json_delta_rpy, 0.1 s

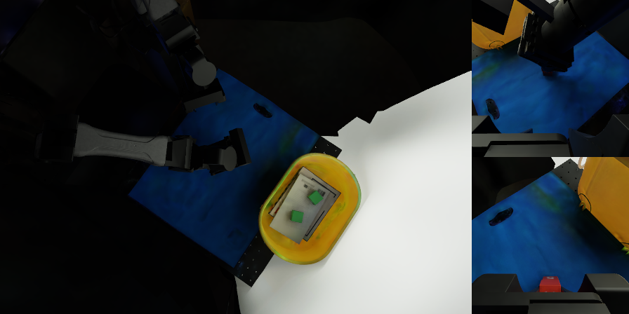R 433 16 52, 37 43 -82, 76 -65 0, 26. L 307 106 114, 51 -39 -77, -60 -80 0, 57. Camera 517 -55 1066, -6 9 -99, 83 56 0

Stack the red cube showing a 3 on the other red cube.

{"right": {"position": {"x": -0.1, "y": -0.1, "z": 0.6}, "grip": 0.00}}
